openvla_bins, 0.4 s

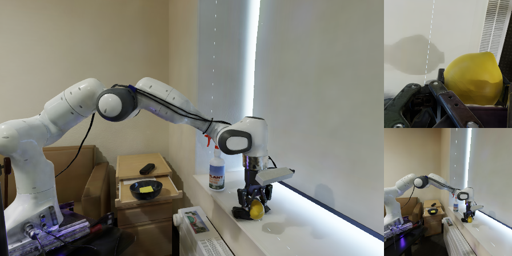R 231 307 755, 4 99 11, -92 7 -39, 62. Camera 479, 1 -99 -13

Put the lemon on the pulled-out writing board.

97 121 151 128 134 129 65
